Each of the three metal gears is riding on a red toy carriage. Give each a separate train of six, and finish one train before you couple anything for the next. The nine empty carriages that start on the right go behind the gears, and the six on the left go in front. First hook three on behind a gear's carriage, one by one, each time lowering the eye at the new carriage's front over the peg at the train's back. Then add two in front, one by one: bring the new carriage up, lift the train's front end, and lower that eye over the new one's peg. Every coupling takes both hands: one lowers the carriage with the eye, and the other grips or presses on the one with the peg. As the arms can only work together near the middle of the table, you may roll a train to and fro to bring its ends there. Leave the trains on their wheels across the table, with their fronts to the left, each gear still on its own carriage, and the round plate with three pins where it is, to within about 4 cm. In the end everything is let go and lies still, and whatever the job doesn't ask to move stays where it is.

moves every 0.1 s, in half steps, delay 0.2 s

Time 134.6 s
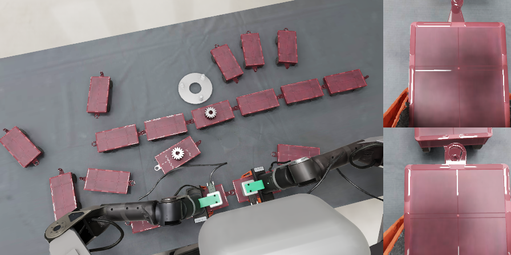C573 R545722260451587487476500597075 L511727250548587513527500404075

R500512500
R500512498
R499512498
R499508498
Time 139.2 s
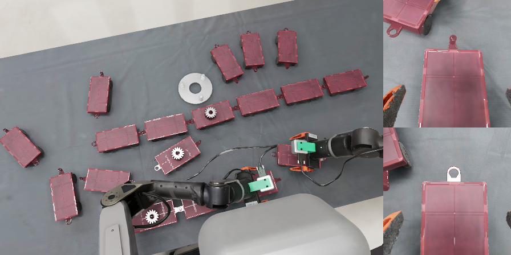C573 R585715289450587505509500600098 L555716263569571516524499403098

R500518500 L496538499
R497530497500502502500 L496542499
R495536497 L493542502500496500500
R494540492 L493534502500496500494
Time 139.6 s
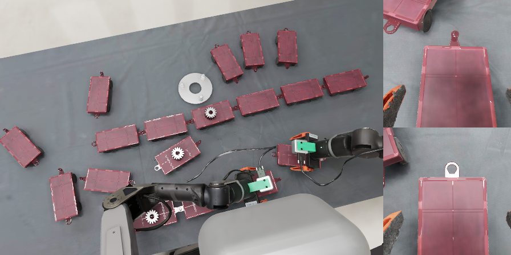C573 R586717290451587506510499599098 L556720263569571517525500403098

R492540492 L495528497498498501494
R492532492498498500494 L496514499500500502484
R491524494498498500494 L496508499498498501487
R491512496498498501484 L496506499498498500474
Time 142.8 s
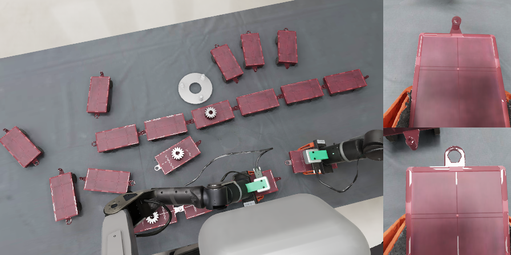C573 R595718283450586494488500599075 L556726263569570519526500403075

R469496459500484500490
R468500470502492500490
R470504480
R483510492
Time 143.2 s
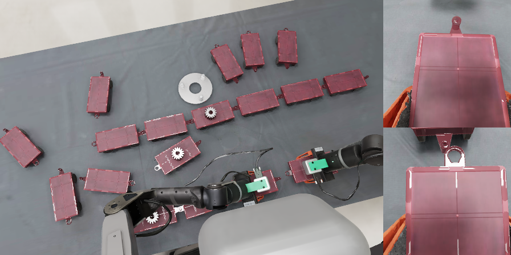C573 R593718275452587488477501597075 L556726263569570519526500403075

R490514498
R495512503
R499510504
R499504506
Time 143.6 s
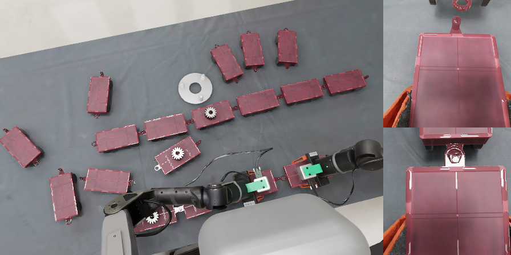C573 R590720272452587487475501597075 L556726263569570519526500403075

R498500508
R498496508
R500496508
R500496508
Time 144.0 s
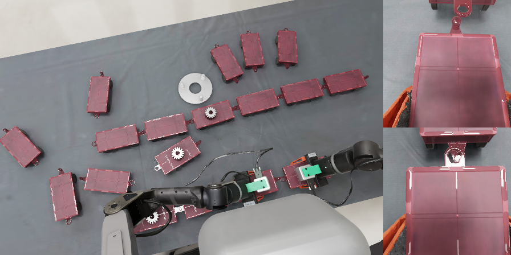C573 R589721272452587487475501597075 L556726263569570519526500403075

R500496508
R501498506
R501498506
R501498504
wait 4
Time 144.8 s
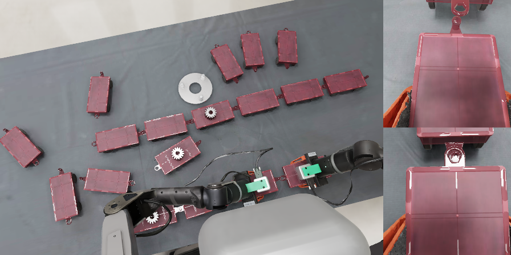C573 R589721272451586488476500597075 L556726263569570519526500403075

R498500501
hold
R496502501
R494504501
R494506501
R494508499
R497510497
R497510497
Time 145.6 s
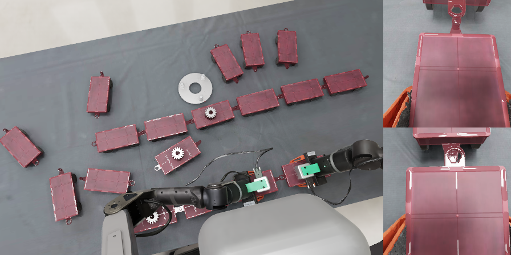C573 R589722273451587488476499597075 L556726263569570519526500403075

R499514496
R499516496
R499512496
R501508494
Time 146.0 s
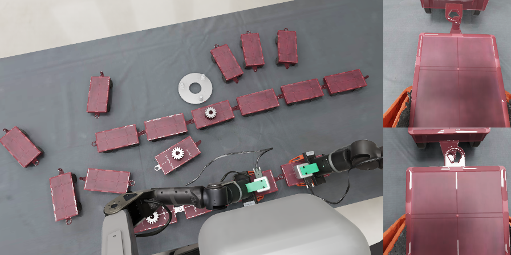C573 R588723274451587489476499597075 L556726263569570519526500403075

R501506496
R501506496
R501506496
R501506496
R501504496
R501504496
R501504496
R501502496
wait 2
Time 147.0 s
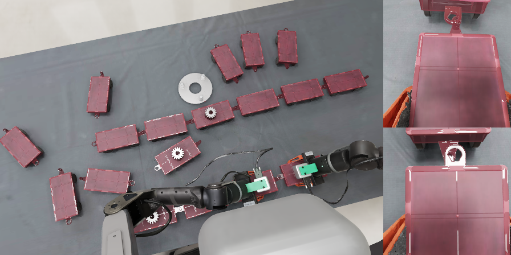C573 R588724273451586489476499597075 L556726263569570519526500403075

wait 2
R502492499
R502484500
R500484502
R495482505
R497484503
R499484504
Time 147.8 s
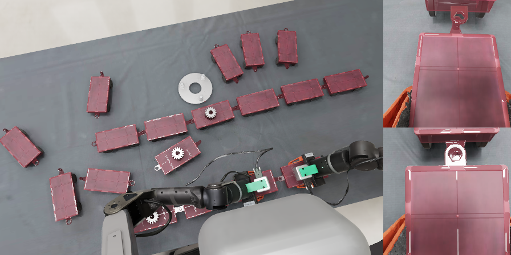C573 R588724272452587487475501597075 L556726263569570519526500403075

R499488506
R499490506
R497494505
R496494507
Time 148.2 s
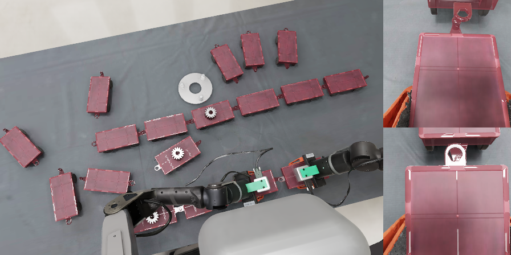C573 R588723271452587487475501597075 L556726263569570519526500403075

R498494508
R498494508
R497494505
R497494505
R496494507
R499496506
R499496506
R499496504
hold
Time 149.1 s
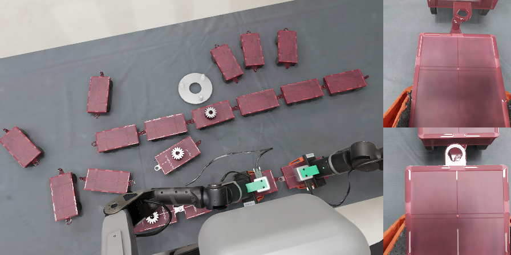C573 R588722272452587487475500597075 L556726263569570519526500403075

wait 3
R500500502
R499502504
R499506504
R500508502
R498510500
R499512498
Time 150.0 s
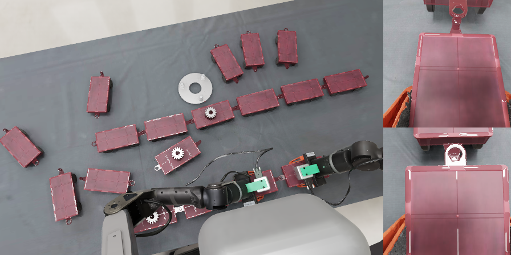C573 R588722273451587488476500597075 L556726263569570519526500403075

R497514497
R497516497
R497512495
R497508495
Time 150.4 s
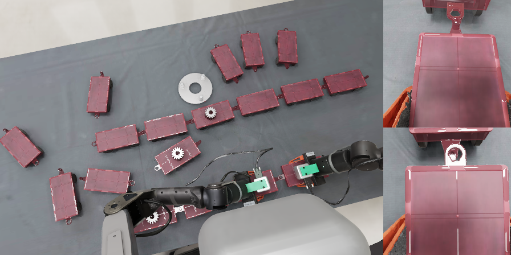C573 R589723273451587489477499597075 L556726263569570519526500403075

R499506498
R499504498
R499504498
R499504498
R499504498
hold
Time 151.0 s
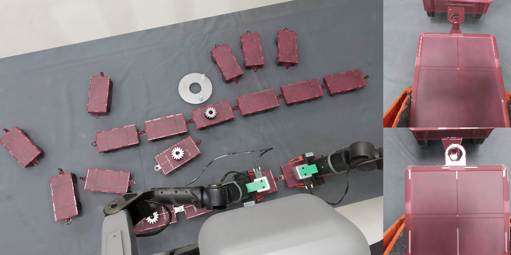C573 R588725273451587488476500597075 L556726263569570519526500403075

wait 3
R498504500
R498508500
R498506500501500494490
R500506500502500490490
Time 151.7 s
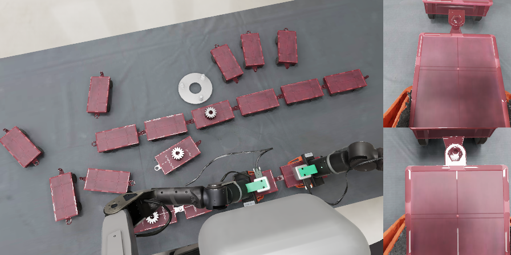C573 R588725273451587488476500597075 L556726263569570519526500403075

R498502500501498494490
hold
L500500500500500500525
L500500500500500500525
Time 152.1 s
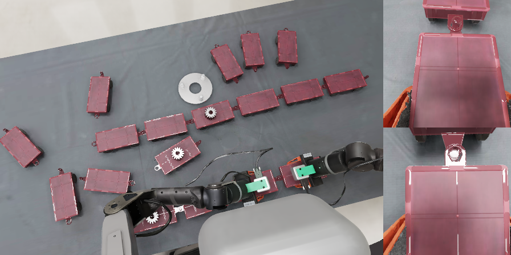C573 R588726273454588489476500597075 L556726263569570519526500403075

R504500501 L508478502501502496517
R510500502 L517456504504504493500
R523500506 L517440504506504493500
R537500509 L516430502505504495500
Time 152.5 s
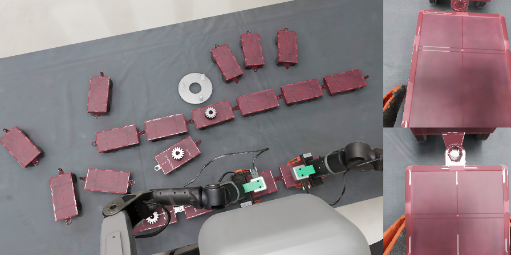C573 R588726273455588489476500597075 L553729263566573518528498404098

R558502516 L510420500505502495500
R571502520 L504418499503500495500
R597502526501506494490 L474428496503494497500
R617502529499506494490 L443438498504486499500
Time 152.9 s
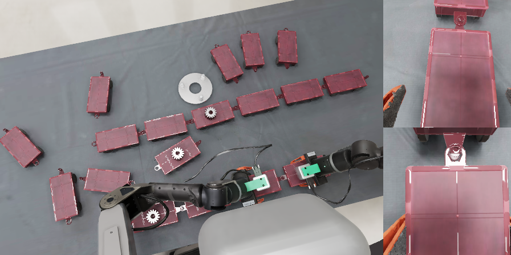C573 R591726273453587487473499596075 L552719263566573519529499404098

R632500533499508494490 L400462498503474503500
R636500534499508494490 L372476499503468503500
R639500530499508494490 L356486498501464502500
R637500530499508494490 L350490498499462504500
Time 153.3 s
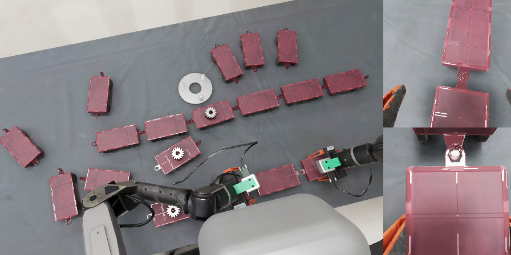C573 R611726279453587488473499596075 L538709262562574528543499409098

R633500529499506494490 L350492498499462504500
R627498527501506494490 L350492498499462504500
R610498523501506494490 L351492496499462504500
R597498518499506494490 L351490496499460504500
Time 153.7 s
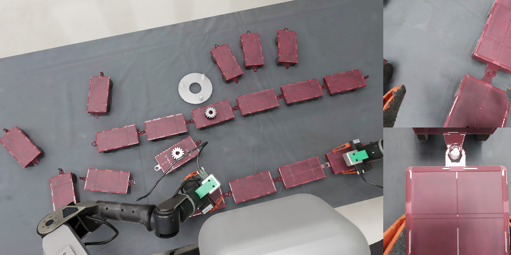C573 R634726285453587488473499596075 L508709262549577542566499425098

R577498513 L353490497499460504500
R561498513 L353488497500462502500
R539498508 L350488498500462502500
R525498506 L348488499497460503500
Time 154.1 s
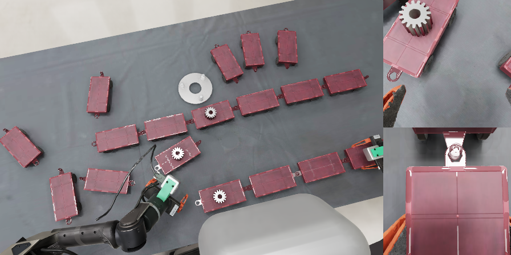C573 R651726289455589489475499597075 L478709260533580550585499447098

R514498501500500500525 L348490498497460503500
R508496500500500500525 L352488500498460501500
R504496499500500500517 L352488498498460501500
R502498499 L354488501500462502500
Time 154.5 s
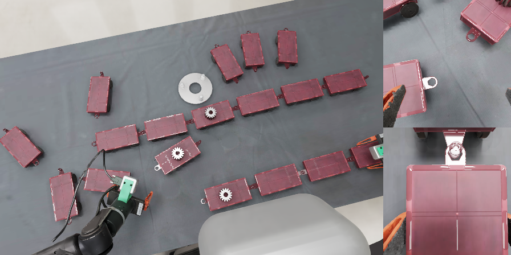C573 R655726290456589489475499597089 L448709259516583554596500472098

R504498499 L354494501498462500500
R504498499 L354498501498460500500
L359506502498462500500
L367514504500464498500
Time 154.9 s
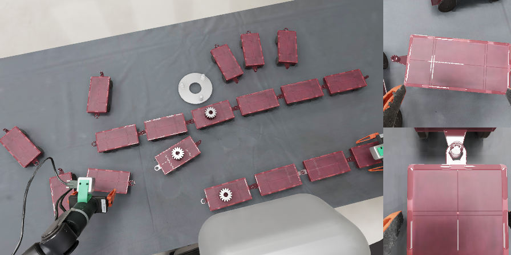C573 R655726290456589489475499597098 L417710257499586552600500501098

L391520508500472498500
L415522510500478498500
L457516514503488497500
L490514516
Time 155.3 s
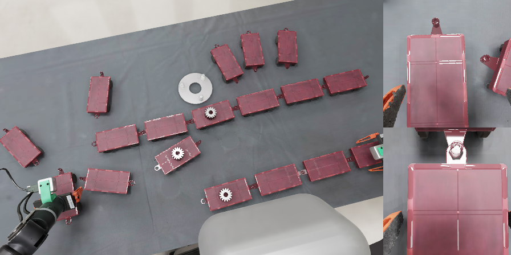C573 R655726290455589489475499597098 L392714255487587548597501525098

L512506519505502497500
L516500518
L518496517505506497500
L517496516503506497500
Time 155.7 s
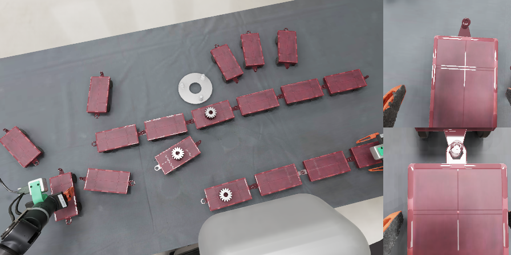C573 R655726290455589489475499597098 L384717255483587546595501532098

L515496516503504497500
L514494518504504499500
L513496514
L508496508
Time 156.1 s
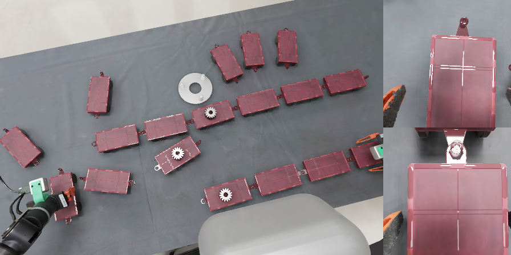C573 R655726290455589489475499597098 L385717255484587546595501532098

L505498505
L503498505
L501498502
hold
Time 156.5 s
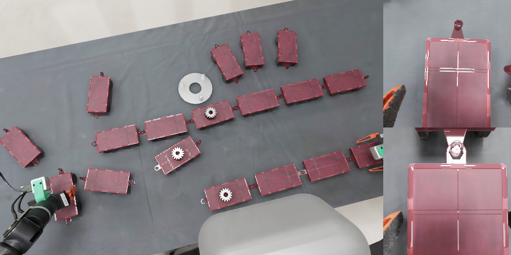C573 R655726290455589489475499597098 L386717256484587547595501531098

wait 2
R498490500 L500506500
R498482500 L500512498
R484464496 L501526496
R471452493 L501538494
